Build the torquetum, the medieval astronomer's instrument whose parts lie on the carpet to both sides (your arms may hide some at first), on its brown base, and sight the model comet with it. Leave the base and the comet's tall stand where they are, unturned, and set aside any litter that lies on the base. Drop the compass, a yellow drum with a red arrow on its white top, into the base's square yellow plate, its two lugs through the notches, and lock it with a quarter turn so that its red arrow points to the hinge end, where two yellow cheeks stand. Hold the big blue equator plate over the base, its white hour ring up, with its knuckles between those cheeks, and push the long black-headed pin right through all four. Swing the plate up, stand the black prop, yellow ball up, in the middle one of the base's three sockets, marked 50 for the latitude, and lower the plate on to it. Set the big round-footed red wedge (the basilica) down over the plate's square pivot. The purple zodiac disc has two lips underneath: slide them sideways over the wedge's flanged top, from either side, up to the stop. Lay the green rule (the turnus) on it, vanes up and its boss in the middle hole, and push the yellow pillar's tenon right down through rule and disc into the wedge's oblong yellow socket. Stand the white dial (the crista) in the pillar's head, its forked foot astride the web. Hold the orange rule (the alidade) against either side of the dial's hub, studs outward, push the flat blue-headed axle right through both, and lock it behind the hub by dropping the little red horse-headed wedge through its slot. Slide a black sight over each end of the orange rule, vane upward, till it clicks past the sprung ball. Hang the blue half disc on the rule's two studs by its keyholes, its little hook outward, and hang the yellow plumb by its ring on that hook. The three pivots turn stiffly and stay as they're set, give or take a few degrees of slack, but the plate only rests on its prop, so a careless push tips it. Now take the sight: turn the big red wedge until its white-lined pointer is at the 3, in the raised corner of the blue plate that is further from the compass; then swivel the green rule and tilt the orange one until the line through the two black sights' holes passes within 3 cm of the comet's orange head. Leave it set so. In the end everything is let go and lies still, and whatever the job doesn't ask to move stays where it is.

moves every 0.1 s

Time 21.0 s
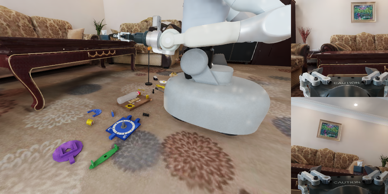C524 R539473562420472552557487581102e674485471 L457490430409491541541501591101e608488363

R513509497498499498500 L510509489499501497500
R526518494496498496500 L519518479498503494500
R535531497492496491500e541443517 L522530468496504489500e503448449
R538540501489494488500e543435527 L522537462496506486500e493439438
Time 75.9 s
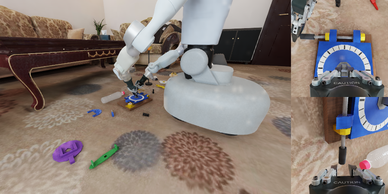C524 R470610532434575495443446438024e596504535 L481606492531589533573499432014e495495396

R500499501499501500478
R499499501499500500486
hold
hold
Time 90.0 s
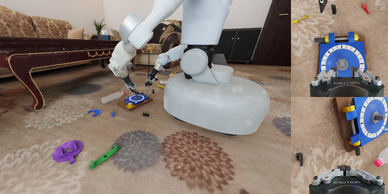C524 R503597534449586496422452461006e625498543 L477592486533586540565510425031e492490383

R554488518492518489527 L506457495527530516500
R555491519494518489518 L515462492528532518500
R555493519495518488505 L518463491527530520500
R555495517495518488500 L520464492527529521500
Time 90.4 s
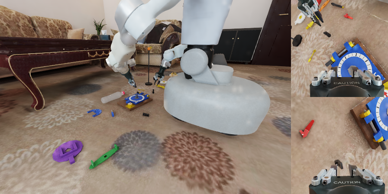C524 R529596538466594497407466488028e639493544 L481577483532575559517556419031e493482365

R555496519496519488500e528488497 L520465493527528523500
R556499518497519488500e527489495 L519465495527525525500
R556500517498520488500 L520465495527524526500
R557504518499521487500 L522467496526523528500
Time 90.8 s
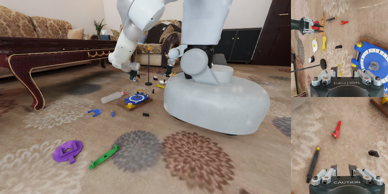C524 R554598542485599498403485517028e649488543 L488564480530560574463579451031e498476352

R556506518500521487500 L519468497526521529500e503479479
R546512516501519488500 L521471500526520530500e503483484
R535516514502516490500 L520475501525518532500
R516510510501510495500 L519483507521513526500
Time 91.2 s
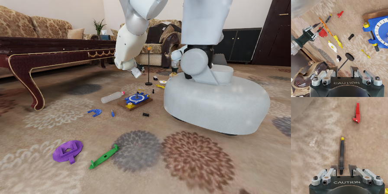C524 R573604545501600499408501540028e653487541 L495553481528543586421561495031e500471346

R503502507501503499500 L517491510516509520500
R495497508 L510495508508504510500
R495497508 L504498502
R495497507
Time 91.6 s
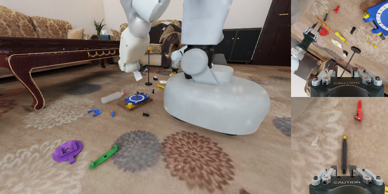C524 R574604545502600499409502541028e653487540 L499552483527538588414550505031e501472346

R495497507
R496498506
R498499504
R499499502
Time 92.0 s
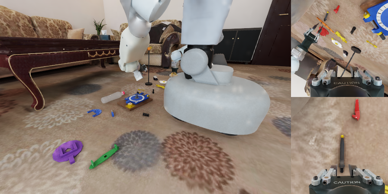C524 R573604547501600500409501541028e653488540 L499552483527538589414550505031e501472346

hold
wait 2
R500510500
R500519500500501500500
R502517497
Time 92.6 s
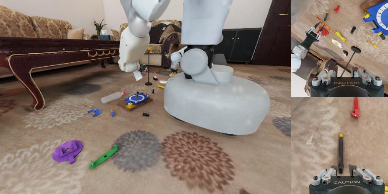C524 R572607547500600501409500542028e652489539 L499552483527538589414550505031e501472346

R502514498
R500514499
R501514497
R501511497
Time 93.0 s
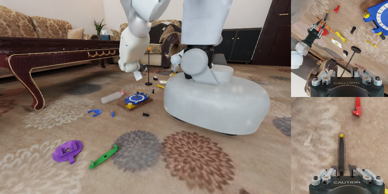C524 R572613547501600500409500542028e650492538 L499552483527538589414550505031e501472346

R501508498
R501508499
R501509498
R501509498
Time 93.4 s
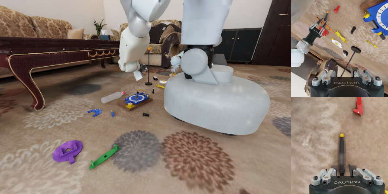C524 R573616547501600501409500543028e649493537 L499552483527538589414550505031e501472346

R501507498
R500504499
R500502498
R500501498
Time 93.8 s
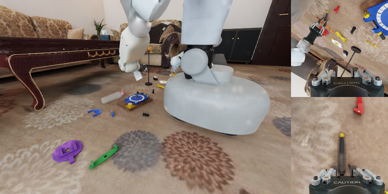C524 R573617547501600500409501542028e649494537 L499552483527538589414550505031e501472346

R501501498
R501501498
R500501498
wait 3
R500501500
R500502500
R500502500
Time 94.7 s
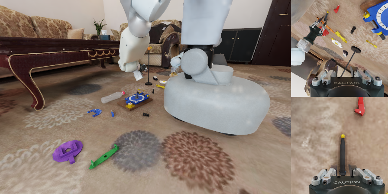C524 R573617547501600500409501542028e648494536 L499552483527538589414550505031e501472346

R500502500
hold
hold
hold
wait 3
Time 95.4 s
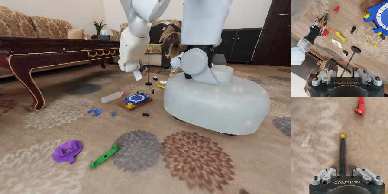C524 R573618547501600500409501542028e648494536 L499552483527538589414550505031e501472346

R500501500499501500472
R500501500499501500472
R500500501500500500482
R499499501500500500489
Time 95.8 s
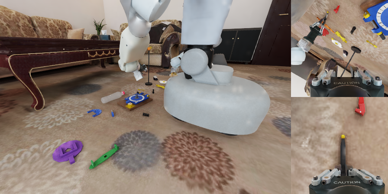C524 R573618547501600500410501543011e648494536 L499552483527538589414550505031e501472346

R499499501500500500489
R500500500500500500489
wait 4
R494491494497503503490
R487481489494505506490
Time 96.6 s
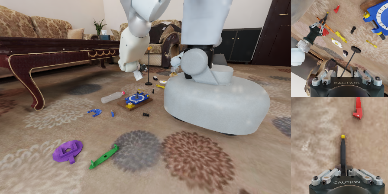C524 R571616544498600496411500545011e649494535 L499552483527538589414550505031e501472346

R473477481489508510490
R461477472484512513490
R456477467483513514490
R457476466483512513490
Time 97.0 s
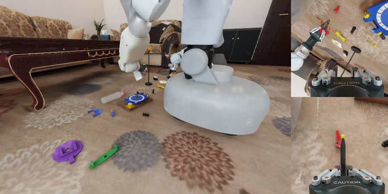C524 R555606532478594476420497560011e651495532 L499552483527538589414550505031e501472346

R458474466482511511490
R457472467482510510490
R458469468483510509490
R459467469483509509490
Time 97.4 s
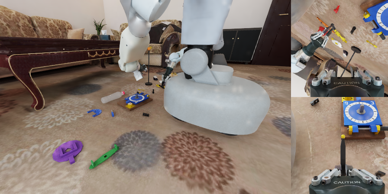C524 R537594518460581457430503571011e649500525 L499552483527538589414550505031e501472346

R460465469483508509490
R461464470483508508490
R462462471482508507490
R462460471482507507490
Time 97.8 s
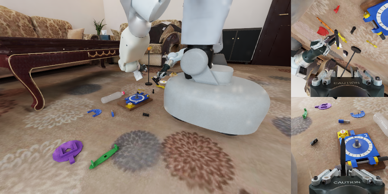C524 R521578505446562444438515577011e644505518 L499552483527538589414550505031e501472346

R463461473481506507490
R465461473480506507490
R473477480484505505490
R480491484487503504490
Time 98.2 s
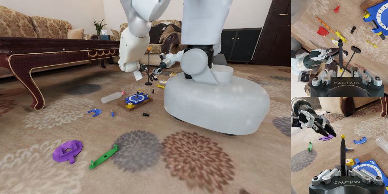C524 R509566495437543435441528576011e638510511 L499552483527538589414550505031e501472346

R490499493493501501490
R497501499
hold
hold
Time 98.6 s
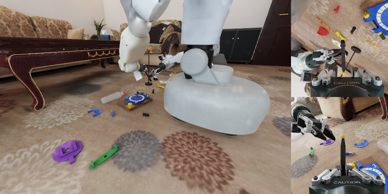C524 R507565494436538434442532575011e636511510 L499552483527538589414550505031e501472346

hold
L502504510
L505507519
L505505516
L503506511
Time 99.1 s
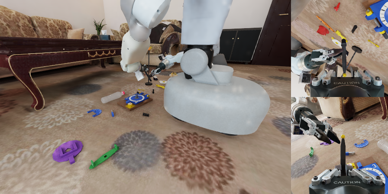C524 R507565494436538433442532575011e636511510 L500553488527537589414551506031e500476349

L502507511
L504505512
L503505509
L502504508
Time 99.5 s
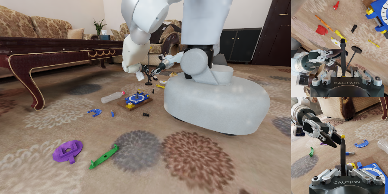C524 R507565494436538433442532575011e636511510 L501555493527537589414550505031e500479352

L502504507
L502504507
L502504506
L502504506
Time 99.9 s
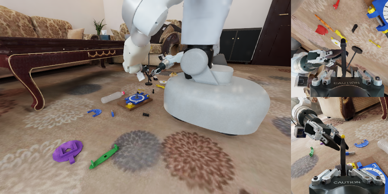C524 R507565494436538433442532575011e636511510 L502556495527537589414550505031e500481354

L501503504500500500468
L501502502500500500469
L500502500500500500480
L500502500500500500489
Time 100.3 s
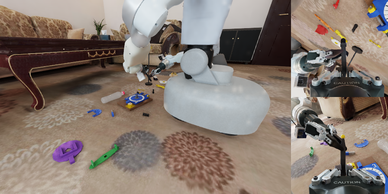C524 R507565494436538433442532575011e636511510 L502556496527537589414551505011e500481355

L500502500500500500489
L500502500500500500489
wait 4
R500499499500500501514
R500499499500500501514
R500500500500500500512
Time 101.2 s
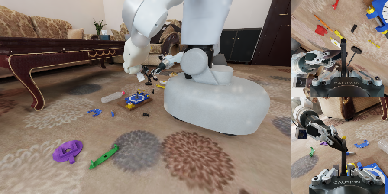C524 R507565494436538433441532575021e636511510 L502557496527537589414550505011e500482355

L502498501
L502498501
L501498500
hold
R505497506
R510494511
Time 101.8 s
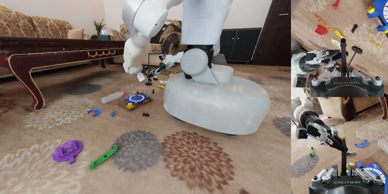C524 R508564495436538433441532574024e637511511 L502557496527537589414550505011e500482355

R511495512
R509496509
R507496507
R506496508
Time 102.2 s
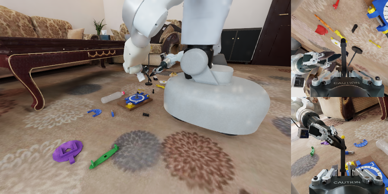C524 R511563498436538433441532575024e639509512 L502557496527537589414550505011e500482355

R506496507
R506497506
R506497505
R505497505
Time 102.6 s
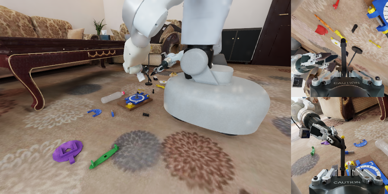C524 R513561500436538433441532575024e641509513 L502557496527537589414551505011e500482355

R504498504
R502499503
Re503497505
Re503497505
